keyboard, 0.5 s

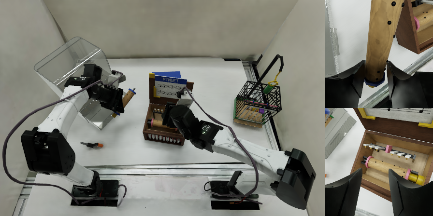R 20 684 359, -34 49 80, 92 36 17, 45. L -205 711 409, 49 83 27, 81 -31 -50, 36. Camera 882, -1 87 50, 100 1 0

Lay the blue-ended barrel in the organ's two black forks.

R> d8 r23 s2 i1 q10 j14 L> d46 r36 s17 k1 l18 x36
